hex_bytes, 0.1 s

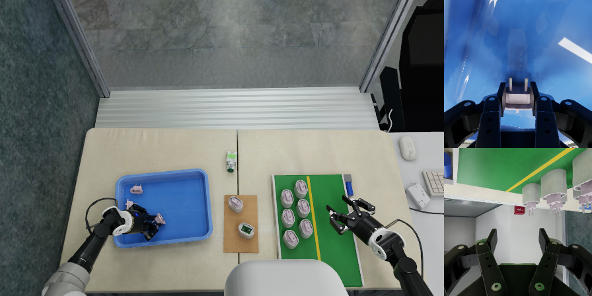R 358 1125 436, -46 42 78, -86 0 -51, 63. L -246 1244 414, 41 87 28, -56 -1 83, 31. Camera 1266, -1 87 50, 100 1 0

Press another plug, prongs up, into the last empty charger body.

8008008008008008004967F180C7F07FA7FA801CFA
